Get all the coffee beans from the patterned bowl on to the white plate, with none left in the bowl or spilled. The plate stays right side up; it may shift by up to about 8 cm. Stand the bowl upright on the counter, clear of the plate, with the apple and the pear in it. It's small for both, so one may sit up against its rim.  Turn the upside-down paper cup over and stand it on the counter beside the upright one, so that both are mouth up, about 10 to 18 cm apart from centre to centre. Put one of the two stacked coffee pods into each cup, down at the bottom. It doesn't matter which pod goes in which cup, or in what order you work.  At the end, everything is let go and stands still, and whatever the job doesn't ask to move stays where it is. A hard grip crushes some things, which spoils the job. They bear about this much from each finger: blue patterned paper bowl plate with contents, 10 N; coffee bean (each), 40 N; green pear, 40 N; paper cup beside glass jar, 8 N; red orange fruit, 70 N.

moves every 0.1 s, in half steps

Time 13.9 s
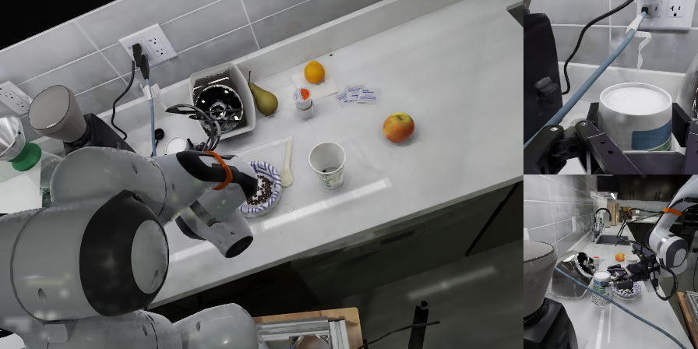C559 R392696379445510583583501555067e428582271

R502482479
R504482484
R504482488
R502486492
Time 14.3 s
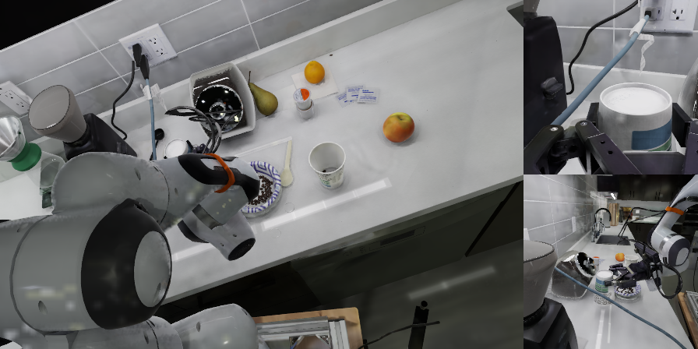C559 R392695377444510582583500556067e429582269

R499492497
hold
hold
R499504502
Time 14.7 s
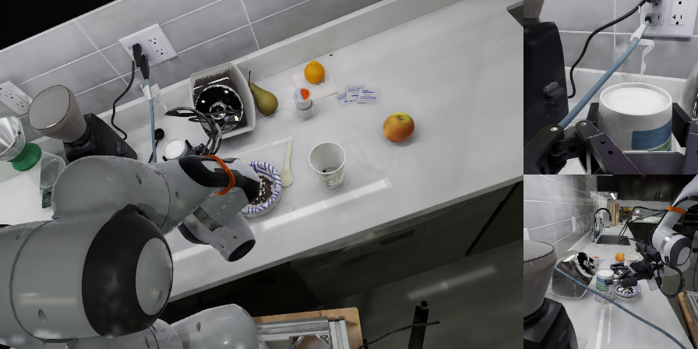C559 R392693376444508582583500556067e430581267

R499504502
R501506503
R521500504504498484500
R541494503510498467500
R560488506516498456500
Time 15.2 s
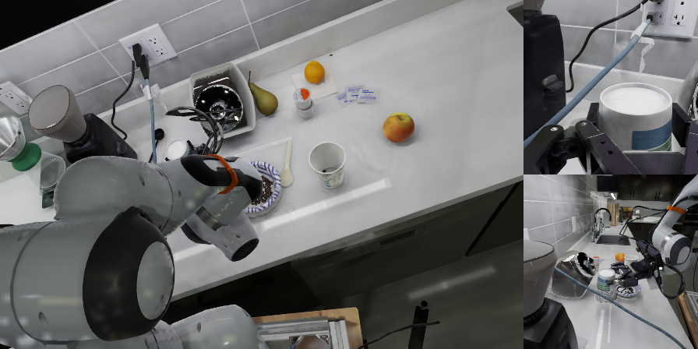C559 R395694375443510582581492557067e431581266

R570478509519498451500
R571472510521496448500
R571472510520496445500
R572472508520496445500
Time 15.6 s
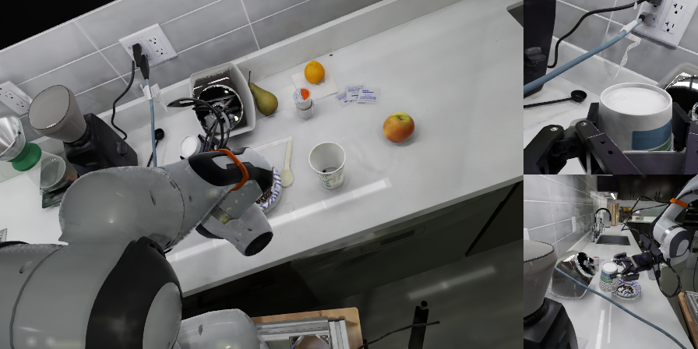C559 R405691376445516582575467557067e434581259

R574474509520494445500
R578476507519494447500
R582478507521494448500
R587480507521494448500
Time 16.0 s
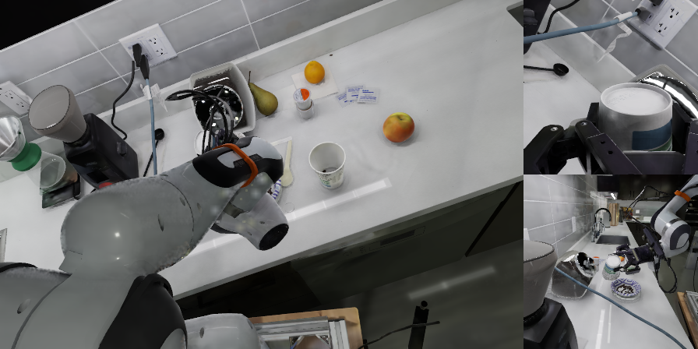C559 R417689376446521582561443555067e436581253

R591482507521492448500
R596484507522492446500
R600484507522492446500
R601486505519492447500
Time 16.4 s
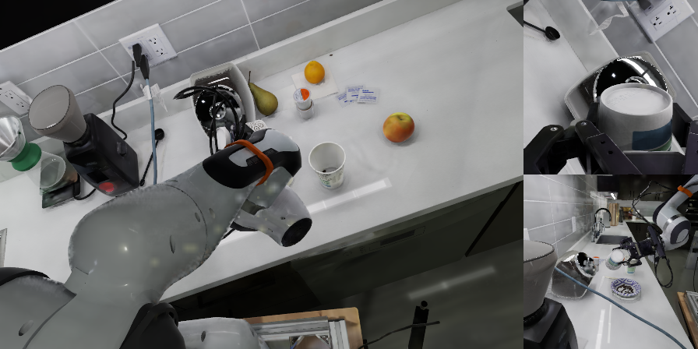C559 R429687375448525582544426551067e436581250

R601486505518490448500
R575488508513494462500
R577490508515492463500
R580492506515492458500
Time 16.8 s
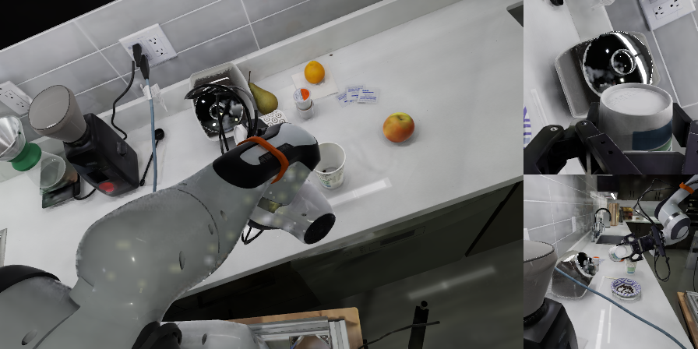C559 R442685374451529582523413545067e437581248

R566494507513492466500
R577496508514492464500
R581498509516490461500
R569500511513490466500
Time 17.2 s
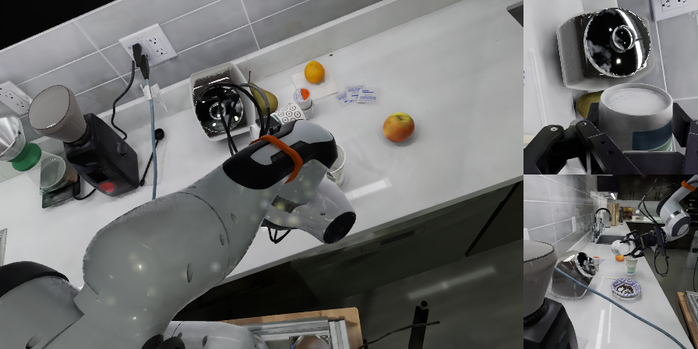C559 R453684373453532582505408538067e438581248

R576500510516490465500
R583502509516488461500
R571504510512490468500
R579504509513488466500
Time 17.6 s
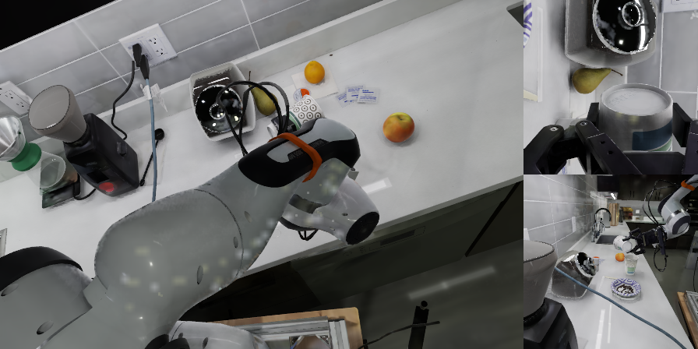C559 R464684372455533583489406531067e439581250

R584504508517486464500
R573504511514488469500
R581506509516488465500
R586508509516486461500
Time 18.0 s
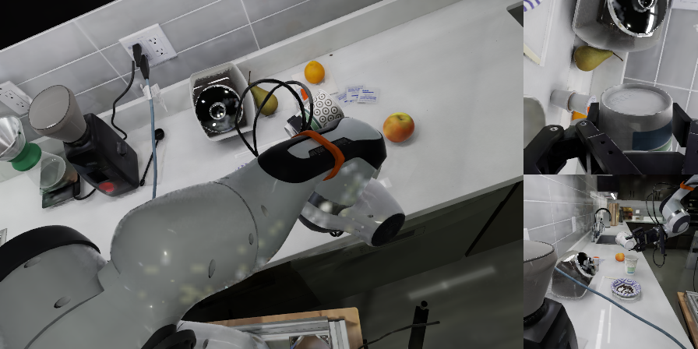C559 R474683371456533584473406522067e440581255

R574508509513488466500
R581510509514486464500
R588512510517484459500
R571512510513486466500
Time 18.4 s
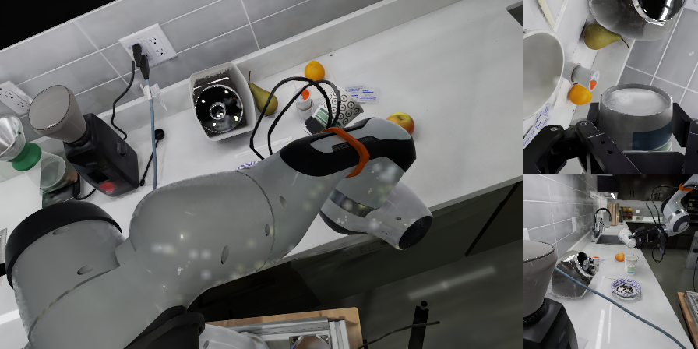C559 R486683370457533584457411513067e442582261

R576518510514486464500
R579524509517484459500
R587530507521482452500
R591538507521482450500
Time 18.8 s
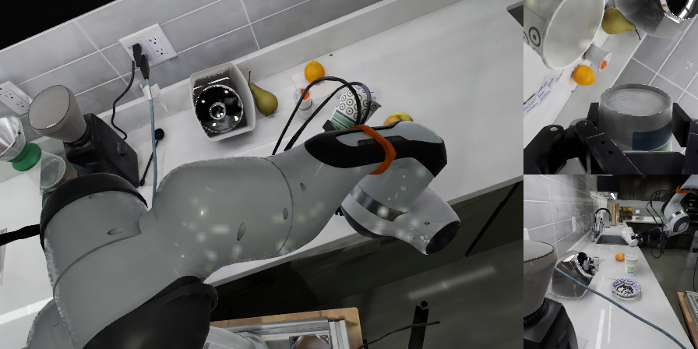C559 R496685368458533585440420501067e445584269

R590546509522482448500
R587552511524484449500
R582560516526484450500
R578564516526484450500
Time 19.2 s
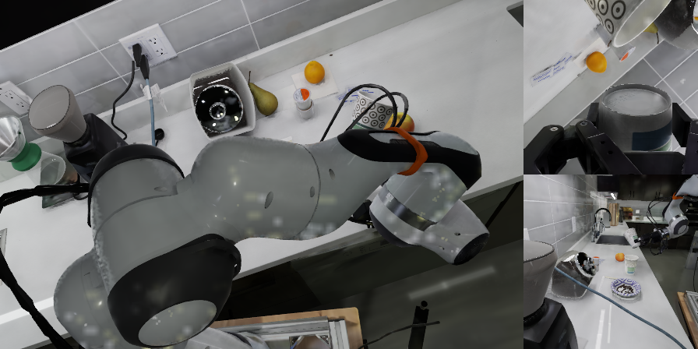C559 R507691365460532586423437488067e450588279

R572570517527484449500
R567572519527484449500
R560576520527484449500
R552580521529484450500
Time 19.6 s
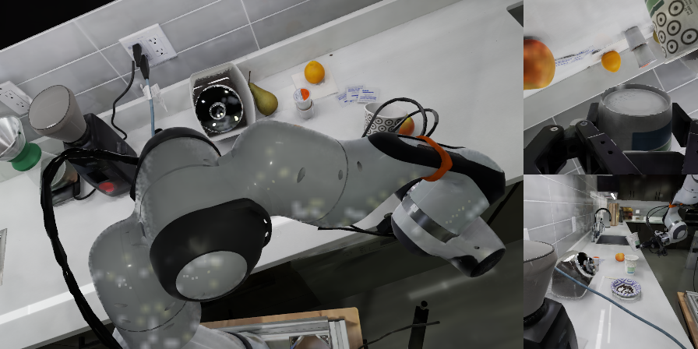C559 R514699363461531587413456477067e456595289

R540582523528484451500
R531580523525486457500
R523572525522488462500
R517548527516492474500
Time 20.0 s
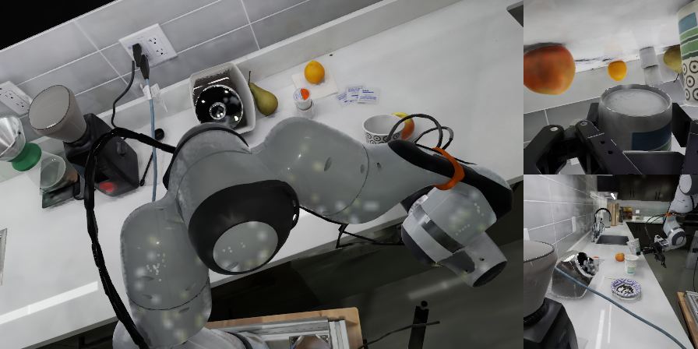C559 R518710362462529588408478467067e462603296

R516538526514494478500
R513530527515494481500
R514528525515494481500
R512528524514496482500
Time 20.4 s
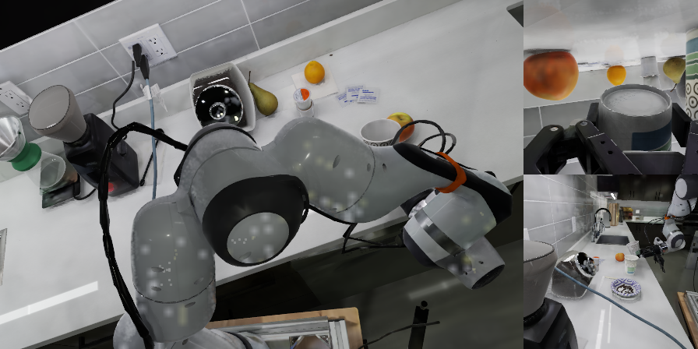C559 R518715362461528588408488463067e465606299

R513530523511496483500
R512528524510496485500
R512528524512496486500
R511526526512498486500
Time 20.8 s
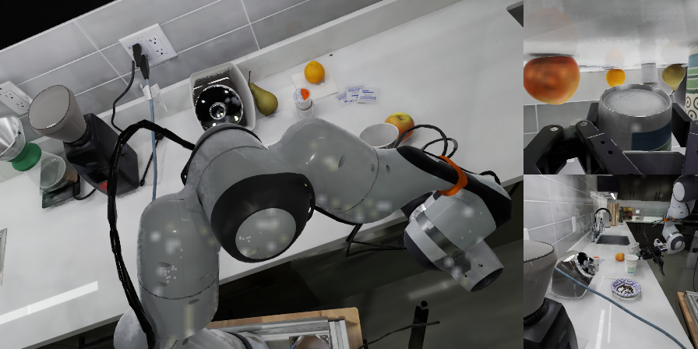C559 R518718362461528588408494461067e466608300

R512522524510498489500
R510516523507498490500
R509510525506498492500
R511506526505500494500
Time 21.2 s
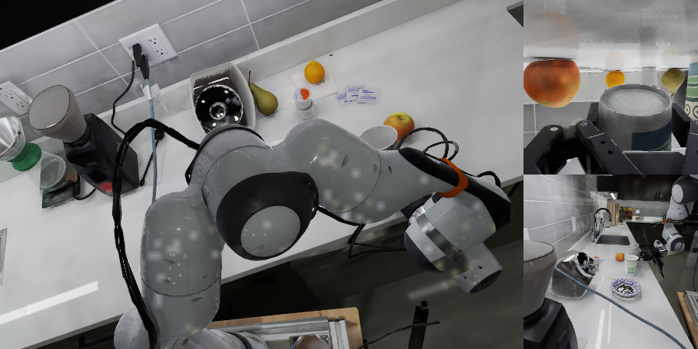C559 R518720362461528588408497461067e467610301

R509506525505500494500
R509506525505500496500
R508508520
R506510514
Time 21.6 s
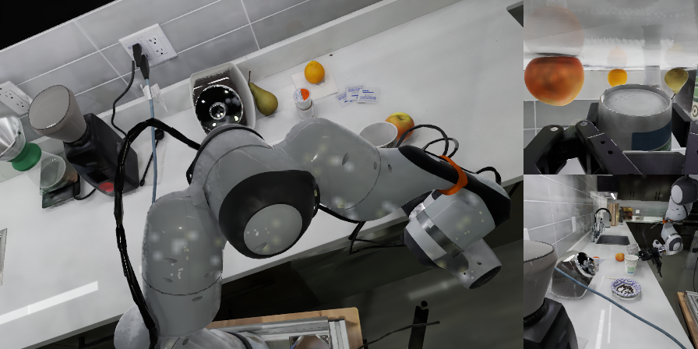C559 R519720365462526589408499461067e467611302

R505508507
R504504502
hold
R501496498
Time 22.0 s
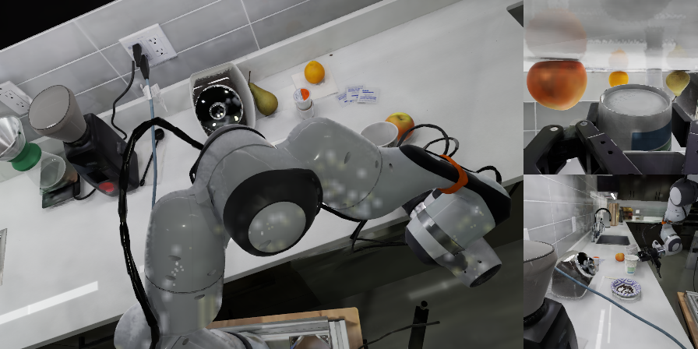C559 R520721365462527589408500460067e468612302

R499496497
R498496499
R498496499
R498496499
R498496499
R498496499
R498496499
R498496499
R498496499
R498496499
R498496499
R498496499
R496498498
hold
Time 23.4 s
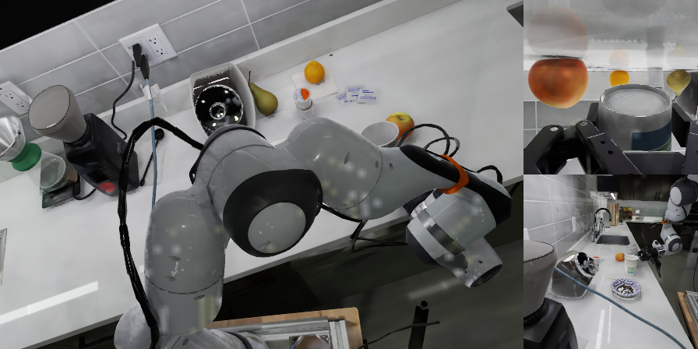C559 R520721365462526589408500461067e468612302

R496500498
R496500498
R496512498
R496526498
R496538498
R498548499
R504548497
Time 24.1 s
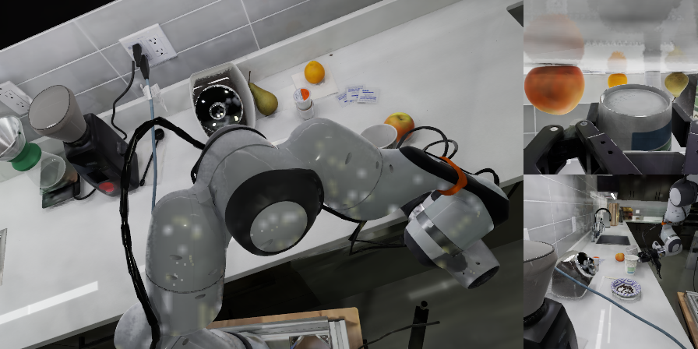C559 R519723365462527588408499460067e468613303

R509544496
R513536493
R517528493
R517524493
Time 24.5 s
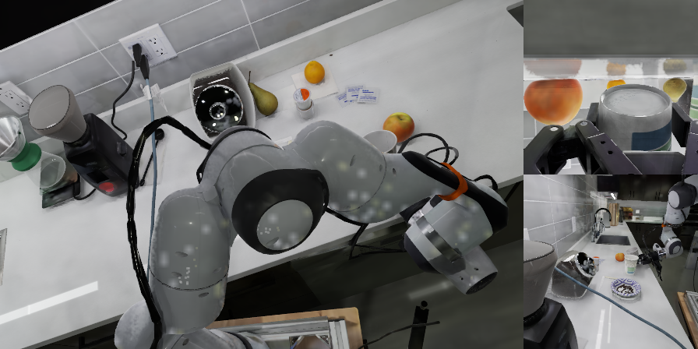C559 R518726363462527588408498461067e470615304

R519524494
R517522498
R515520501
R512518504
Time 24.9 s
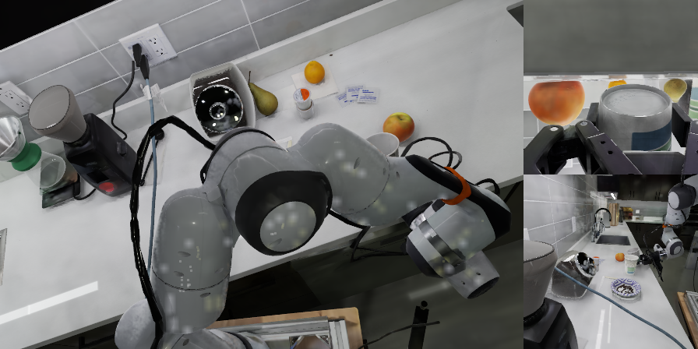C559 R519727361462527589408498461067e471616303

R511518506
R508516506504498497518
R506514505503500499518
R505508503501500498515
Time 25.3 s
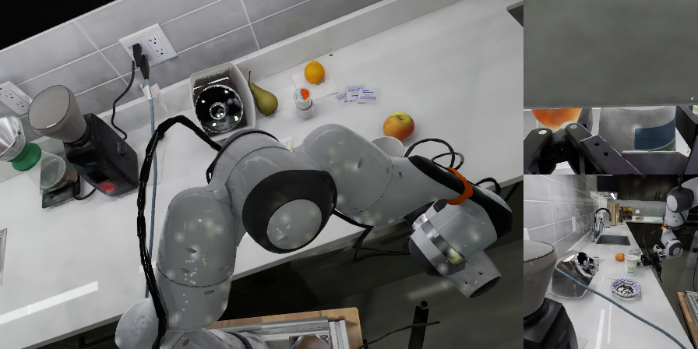C559 R520729362462526589408500461079e472618304

R503502499500500500506
hold
R500494500
R500496500
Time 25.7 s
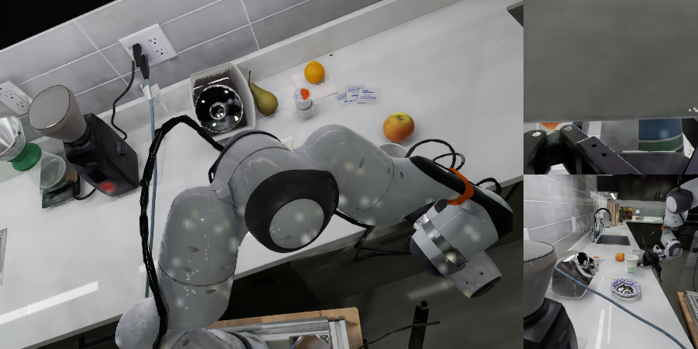C559 R521730362462526589408500460085e473619305

R498496499
R498496499
R498496499
R498496499
R509488473
R522480446
R520480445
R515446449487500495500
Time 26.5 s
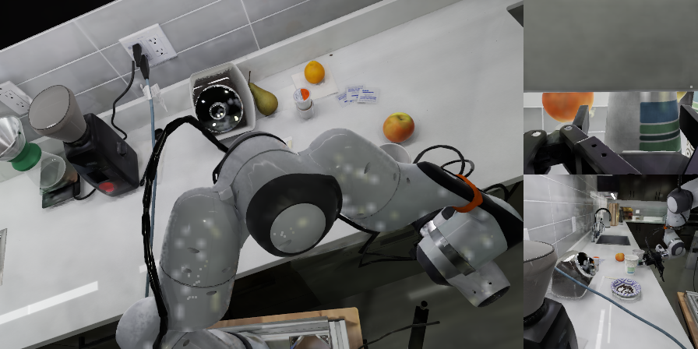C559 R525728357463526589408500462085e473617303

R506414463474498489500
R494374481463498485500
R484346496453500482500
R460336511456500484482
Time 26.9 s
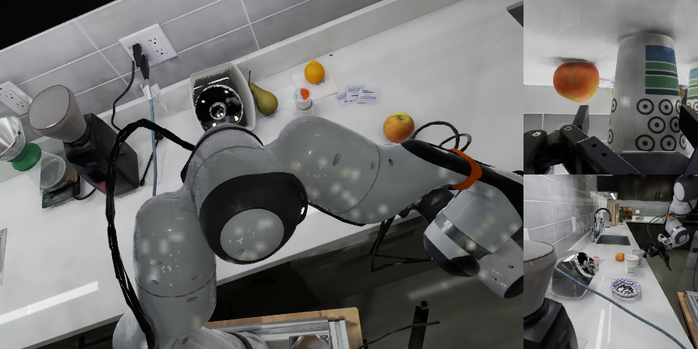C559 R528713354464544582409502459084e463605297

R440338516464502488482
R416352519477504492484
R402366519488504498495
R390376526491502500500
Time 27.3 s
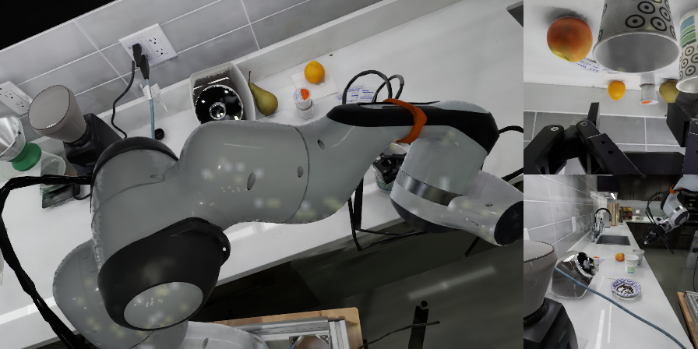C559 R521691359468559574409502459066e447587279

R383380529494500499500
R388396537495498497500
R395412542493496496500
R404432542489496494500
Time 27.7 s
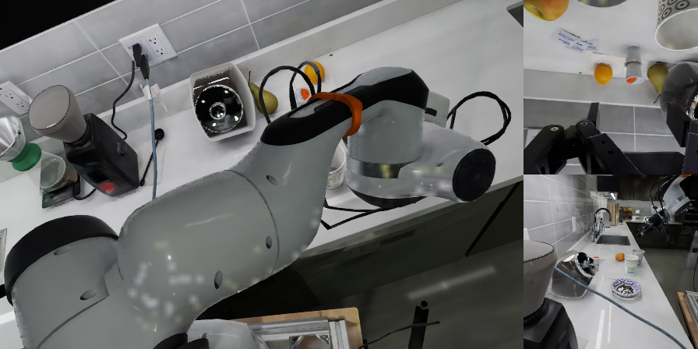C559 R507675365468563571410502457066e443582254

R431462529491498495500
R437482535487496491500
R436496541481494488500
R430498552476494485500
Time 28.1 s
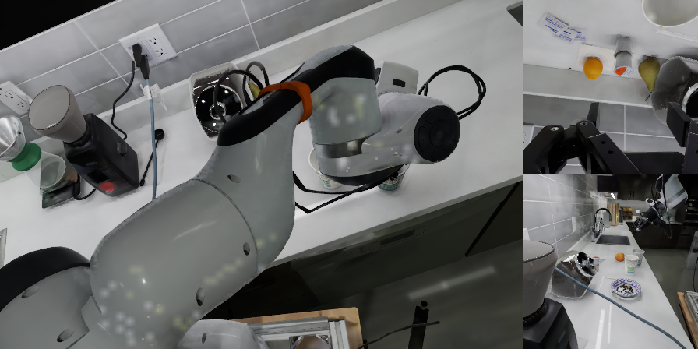C559 R499670371468567567411504454066e442582249

R446500544480496490500
R449504550480494487500
R453508555476494485500
R452514565471492483500
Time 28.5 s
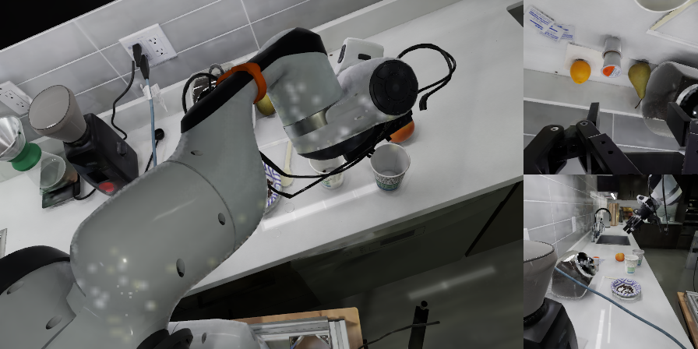C559 R490669377470575559414504450066e440581251

R450526578468492479500
R451538585466492478500
R459544582466492478500
R466552582467492476500
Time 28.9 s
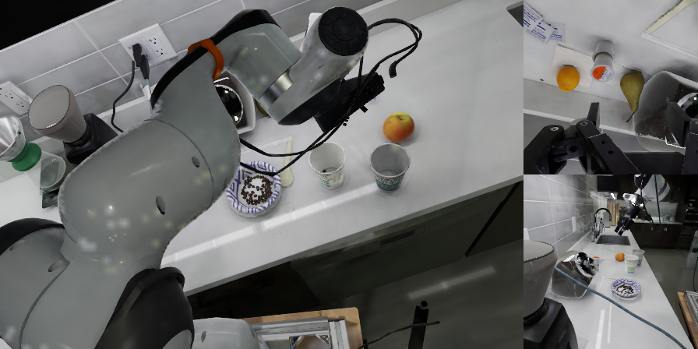C559 R480672389475586545418505444066e437581262

R471558582466490475500
R475556573466492478500
R478562572465490480500
R480568573466490478500
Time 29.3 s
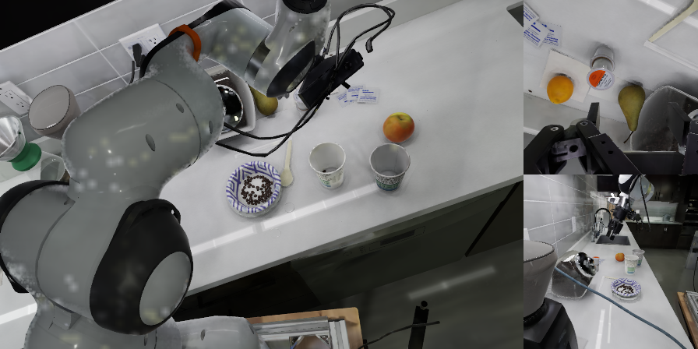C559 R474679399482593531422505438066e435584276

R485568569466490478500
R484572570465490477500
R484574570465490477500
R485570569467492476500
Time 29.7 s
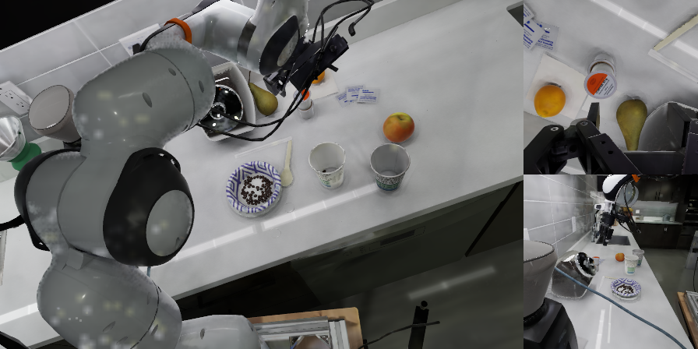C559 R471688407489598516426502433066e431590291

R492554554476494481500
R496550543481496485500
R499544531484498487500
R500540525486498488500
